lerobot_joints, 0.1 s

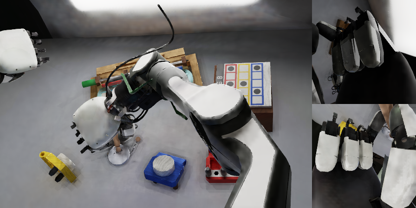R joints -23 -116 125 -110 71 -15, 412 134 11, -21 -15 -97, 53 -85 2, 12, tips 40 92 66, 42 55 72, 22 76 5, 36 77 -8, 48 76 -26. L joints 34 -48 83 -102 30 -152, 521 364 133, 4 8 -100, 68 -74 -3, 0, tips 37 -79 60, 36 -51 62, 23 -70 6, 37 -68 -8, 51 -65 -21. Camera 6 -211 719, 56 29 -77, 20 -96 -22
{"right_j1.pos": -23.2, "right_j2.pos": -116.5, "right_j3.pos": 125.0, "right_j4.pos": -109.6, "right_j5.pos": 70.5, "right_j6.pos": -15.1, "right_grip.pos": 12, "right_thumb_x.pos": 39.7, "right_thumb_y.pos": 92.0, "right_thumb_z.pos": 66.2, "right_index_x.pos": 42.0, "right_index_y.pos": 54.7, "right_index_z.pos": 72.3, "right_middle_x.pos": 22.4, "right_middle_y.pos": 76.3, "right_middle_z.pos": 5.4, "right_ring_x.pos": 35.6, "right_ring_y.pos": 77.0, "right_ring_z.pos": -7.9, "right_little_x.pos": 47.9, "right_little_y.pos": 75.8, "right_little_z.pos": -25.9, "left_j1.pos": 34.0, "left_j2.pos": -48.5, "left_j3.pos": 82.8, "left_j4.pos": -102.5, "left_j5.pos": 30.3, "left_j6.pos": -152.5, "left_grip.pos": 0, "left_thumb_x.pos": 36.6, "left_thumb_y.pos": -79.0, "left_thumb_z.pos": 60.0, "left_index_x.pos": 36.1, "left_index_y.pos": -51.4, "left_index_z.pos": 62.1, "left_middle_x.pos": 23.1, "left_middle_y.pos": -69.9, "left_middle_z.pos": 5.6, "left_ring_x.pos": 37.4, "left_ring_y.pos": -68.1, "left_ring_z.pos": -8.4, "left_little_x.pos": 50.8, "left_little_y.pos": -65.4, "left_little_z.pos": -21.2}

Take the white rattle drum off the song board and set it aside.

{"right_j1.pos": -22.9, "right_j2.pos": -116.5, "right_j3.pos": 125.4, "right_j4.pos": -109.6, "right_j5.pos": 71.4, "right_j6.pos": -15.2, "right_grip.pos": 33, "right_thumb_x.pos": 39.5, "right_thumb_y.pos": 95.5, "right_thumb_z.pos": 67.4, "right_index_x.pos": 42.2, "right_index_y.pos": 52.2, "right_index_z.pos": 73.3, "right_middle_x.pos": 22.4, "right_middle_y.pos": 76.3, "right_middle_z.pos": 5.4, "right_ring_x.pos": 35.6, "right_ring_y.pos": 77.0, "right_ring_z.pos": -7.9, "right_little_x.pos": 47.9, "right_little_y.pos": 75.8, "right_little_z.pos": -25.9, "left_j1.pos": 34.0, "left_j2.pos": -48.5, "left_j3.pos": 82.8, "left_j4.pos": -102.5, "left_j5.pos": 30.3, "left_j6.pos": -152.5, "left_grip.pos": 0, "left_thumb_x.pos": 36.9, "left_thumb_y.pos": -79.2, "left_thumb_z.pos": 59.8, "left_index_x.pos": 36.1, "left_index_y.pos": -50.9, "left_index_z.pos": 62.3, "left_middle_x.pos": 23.1, "left_middle_y.pos": -69.9, "left_middle_z.pos": 5.6, "left_ring_x.pos": 37.4, "left_ring_y.pos": -68.1, "left_ring_z.pos": -8.4, "left_little_x.pos": 50.8, "left_little_y.pos": -65.4, "left_little_z.pos": -21.2}
